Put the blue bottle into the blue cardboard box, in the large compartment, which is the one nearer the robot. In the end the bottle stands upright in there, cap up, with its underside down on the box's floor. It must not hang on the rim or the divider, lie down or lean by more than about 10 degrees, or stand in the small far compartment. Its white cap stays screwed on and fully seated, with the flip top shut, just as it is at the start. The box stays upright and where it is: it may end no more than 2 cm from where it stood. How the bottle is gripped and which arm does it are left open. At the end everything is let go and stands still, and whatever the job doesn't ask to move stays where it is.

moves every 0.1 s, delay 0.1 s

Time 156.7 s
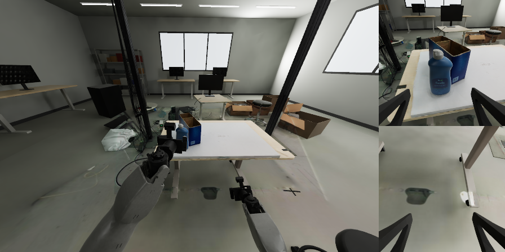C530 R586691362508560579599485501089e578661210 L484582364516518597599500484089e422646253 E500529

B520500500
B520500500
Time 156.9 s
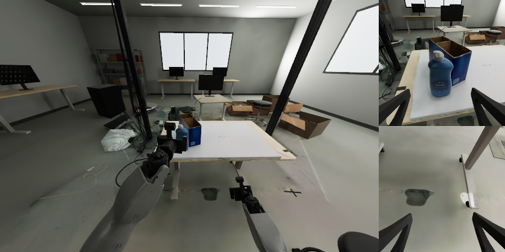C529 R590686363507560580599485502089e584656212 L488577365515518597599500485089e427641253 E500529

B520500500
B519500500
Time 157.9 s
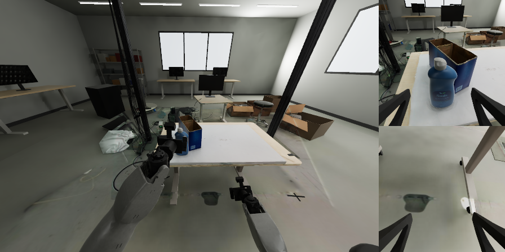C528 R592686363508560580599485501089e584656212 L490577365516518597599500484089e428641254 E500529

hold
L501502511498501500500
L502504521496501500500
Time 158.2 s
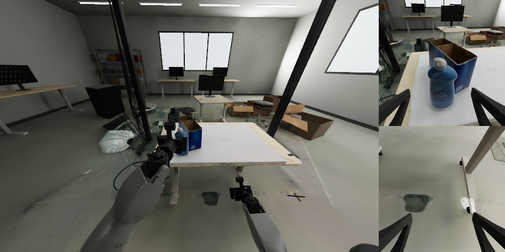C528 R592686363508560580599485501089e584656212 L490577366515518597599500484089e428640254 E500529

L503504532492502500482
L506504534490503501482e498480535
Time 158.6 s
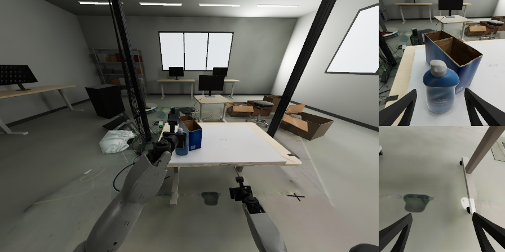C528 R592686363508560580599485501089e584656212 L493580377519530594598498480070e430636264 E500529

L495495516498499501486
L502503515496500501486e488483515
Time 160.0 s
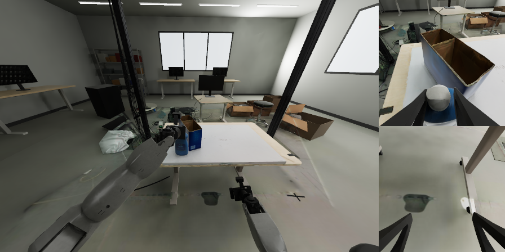C528 R592686363508560580599485501089e584656212 L494581390518537591598499480035e415617278 E500529

L503501499500501500487
L503501499499501500487
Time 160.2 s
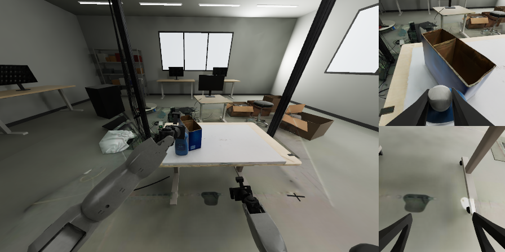C528 R592686363508560580599485501089e584656212 L493581390518537591598499481032e415617278 E500529

L502501500499501500487
hold
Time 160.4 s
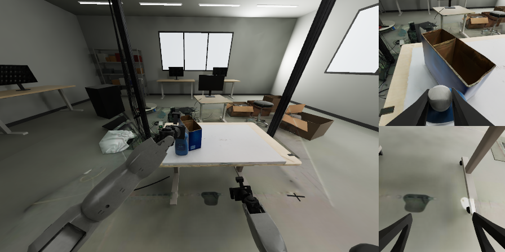C528 R592686363508560580599485501089e584656212 L493581390518537591598500480032e415617278 E500529

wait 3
L499490498
L497480497
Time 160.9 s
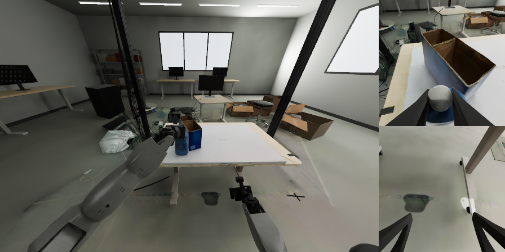C528 R592686363508560580599485501089e584656212 L493581390519537591598500480032e415616279 E500529

L494464496501505500490
L492446496503509499490e469459512
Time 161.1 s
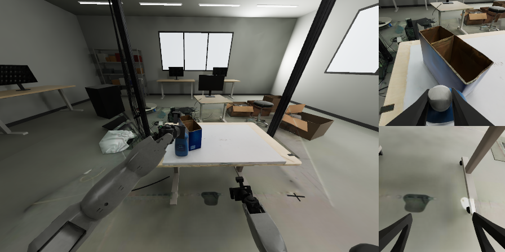C528 R592686363508560580599485501089e584656212 L494580389522541589597499477032e414615280 E500529

L489434497504513499490e459445512
L483429500505515500490e457439509
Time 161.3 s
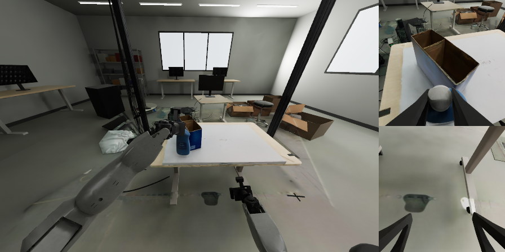C528 R592686363508560580599485501089e584656212 L496573387531541586594497467032e411609282 E500529

L482429502505515500490e463442506
L485435502505516500490
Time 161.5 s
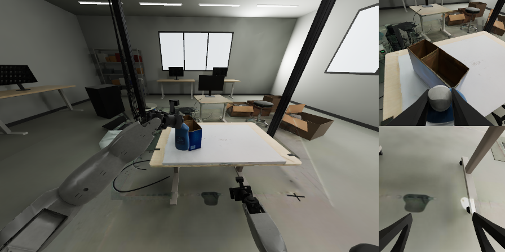C528 R592686363508560580599485501089e584656212 L495562387542540582589497455032e403599283 E500529

L488441502504516500490
L489443503504515500490e479450503
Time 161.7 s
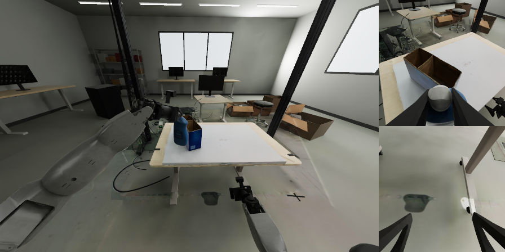C528 R592686363508560580599485501089e584656212 L494552386553540575582497443032e398589284 E500529

L493446506504515500490e483447506
L496443507504518499490e488445508
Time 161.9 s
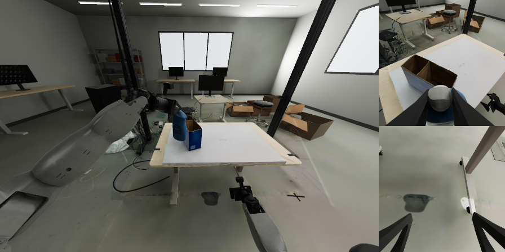C528 R592686363508560580599485501089e584656212 L494545386561540569576497435032e396582286 E500529

L499438517505519499490e498444516
L502435526506520498490e507442522
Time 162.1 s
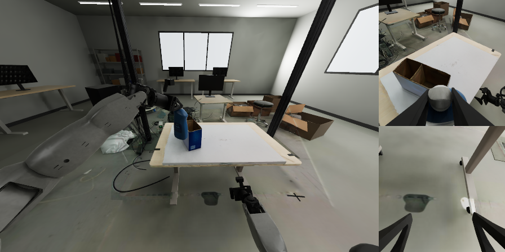C528 R592686363508560580599485501089e584656212 L495541387568540561568496427032e394575287 E500529

L511447533505522498490e517444528
L518458538504523499490e527447533
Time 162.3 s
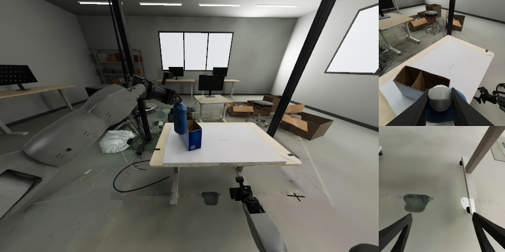C528 R592686363508560580599485501089e584656212 L495535390574539555561497421032e394568289 E500529

L518466533504519499490e526455529
L521472535504519499490e533460531
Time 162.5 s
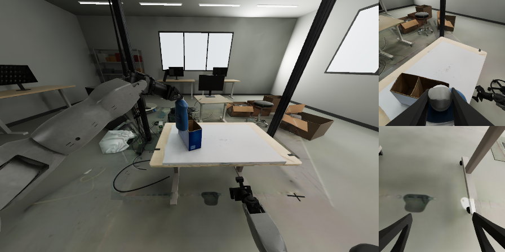C528 R592686363508560580599485501089e584656212 L497532395579539547552496415032e397562293 E500529

L523477536505519499490e539465533
L519481532505513499490e536474528
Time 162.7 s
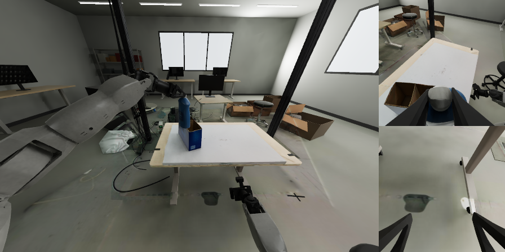C528 R592686363508560580599485501089e584656212 L501531401585539535540496408032e403556298 E500529

L518484524504509499490
L518487515502509498490
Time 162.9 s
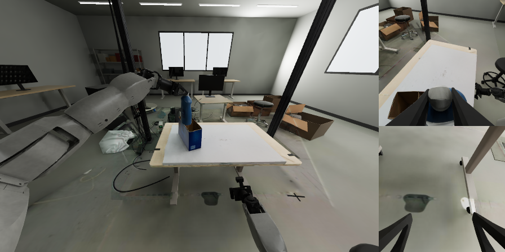C528 R592686363508560580599485501089e584656212 L505530407588538529532498405032e410552304 E500529

L513489517503506499490
L510490516503505499490
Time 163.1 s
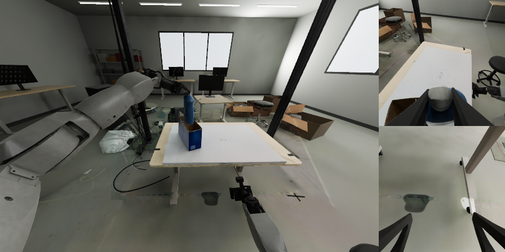C528 R592686363508560580599485501089e584656212 L507530410590538523526498403032e415550307 E500529

L509489508502505498490
L509488507502503499490
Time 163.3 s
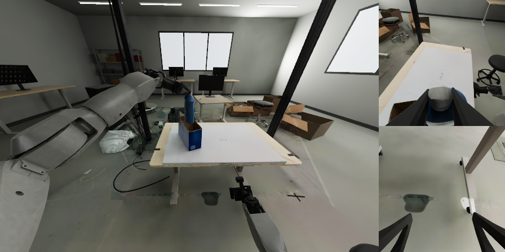C528 R592686363508560580599485501089e584656212 L508530413590538520523498403032e419549309 E500529

L507490506503503499490
L505490507503502499490
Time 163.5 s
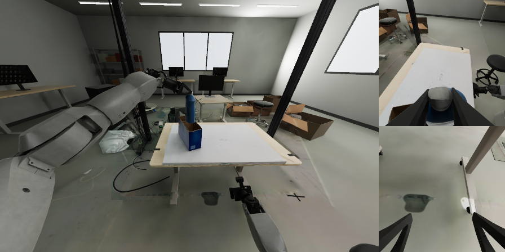C528 R592686363508560580599485501089e584656212 L510530414591538518521498402032e422548310 E500529

L506491505502502499490
L506491505502502499490
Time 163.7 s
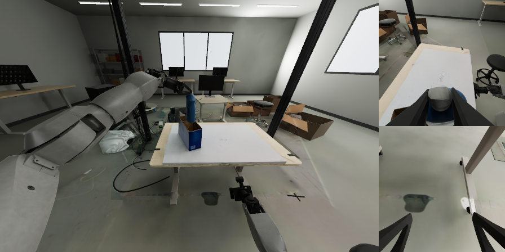C528 R592686363508560580599485501089e584656212 L510530416591538517519498402032e424547311 E500529

L507490506502503499490
L505490503502502499490
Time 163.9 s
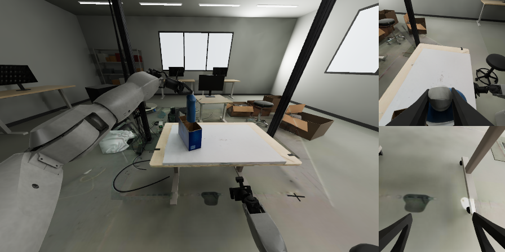C528 R592686363508560580599485501089e584656212 L511530417591537515518498402032e426546312 E500529

L504490501
L503489499
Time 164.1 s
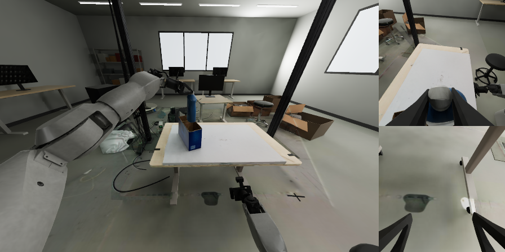C528 R592686363508560580599485501089e584656212 L512530418591538515517498401032e428546313 E500529

L502490499
L500490500
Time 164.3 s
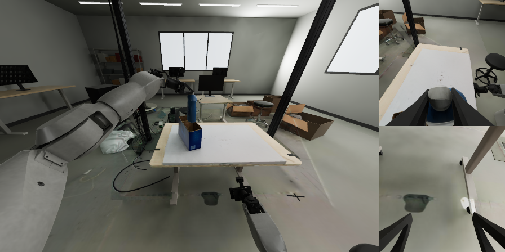C528 R592686363508560580599485501089e584656212 L512530417591538515517498401032e428546313 E500529

L500491500
L501494500
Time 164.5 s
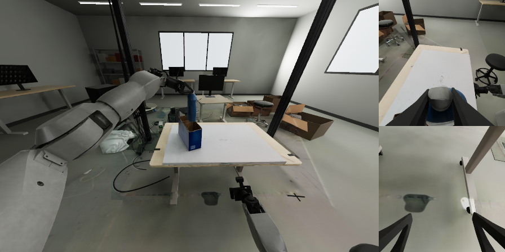C528 R592686363508560580599485501089e584656212 L512529417592537515516499401032e428545313 E500529

L501497499
hold
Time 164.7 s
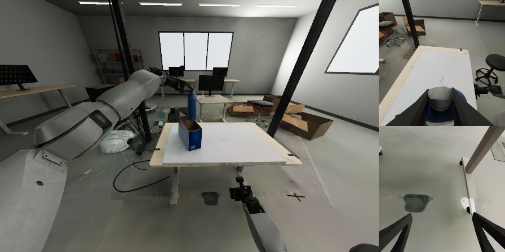C528 R592686363508560580599485501089e584656212 L512528417592537515516499401032e428545313 E500529

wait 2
L500510500
L500520500
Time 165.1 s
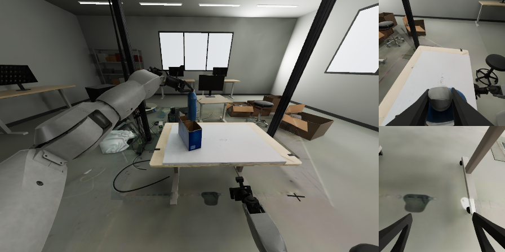C528 R592686363508560580599485501089e584656212 L513528417592536515516499401032e428545313 E500529

L500533499
L497541500
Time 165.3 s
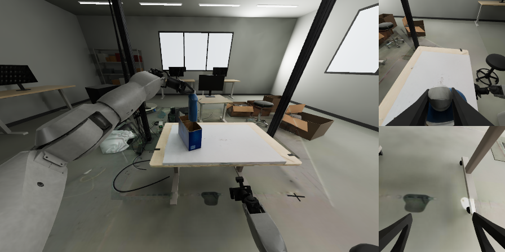C528 R592686363508560580599485501089e584656212 L514531417592536515516500401032e428547313 E500529

L495535501
L496535501
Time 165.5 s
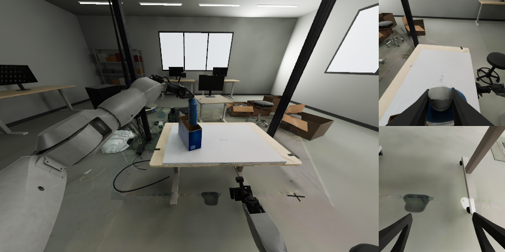C528 R592686363508560580599485501089e584656212 L513539417592536515516500401032e426551312 E500529

L498533500
L499535499
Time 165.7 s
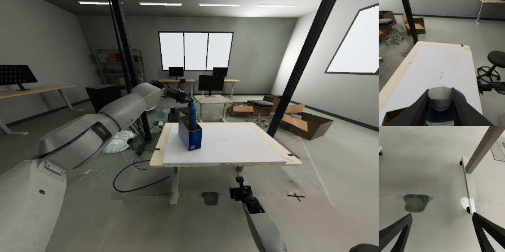C528 R592686363508560580599485501089e584656212 L513545417592536515516500401032e425554312 E500529

L499540500e498526497
L498541500e499527497
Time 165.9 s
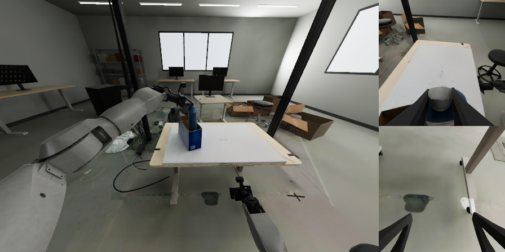C528 R592686363508560580599485501089e584656212 L513551417592536515516500401032e424558311 E500529

L500541500
L501542499
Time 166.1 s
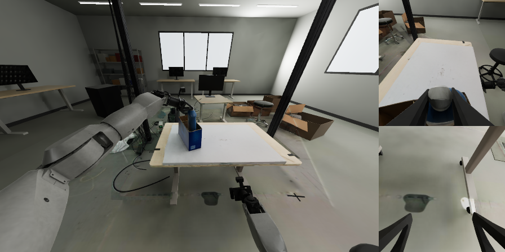C528 R592686363508560580599485501089e584656212 L513558417592536515516500401032e424563310 E500529

L500537500
L499530500
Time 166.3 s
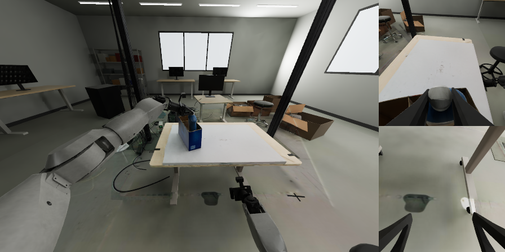C528 R592686363508560580599485501089e584656212 L513566417592536515516499401032e424567310 E500529

L498519499
L498516499
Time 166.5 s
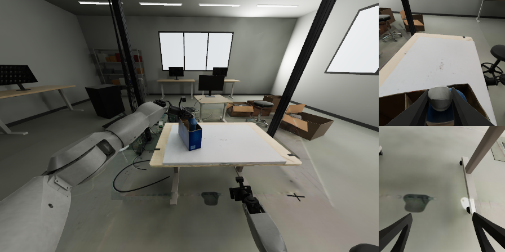C528 R592686363508560580599485501089e584656212 L513571417592536515516499401032e424569309 E500529

L498514500
L499516500
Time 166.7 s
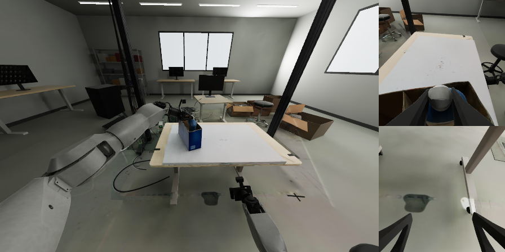C528 R592686363508560580599485501089e584656212 L513573417592536514516499401032e423570309 E500529

L499516500
L498514500
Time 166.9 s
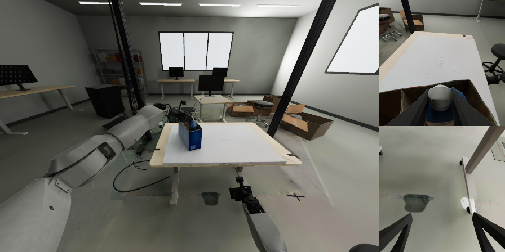C528 R592686363508560580599485501089e584656212 L513575417592536514516499401032e423571309 E500529

L498508500
L498507501
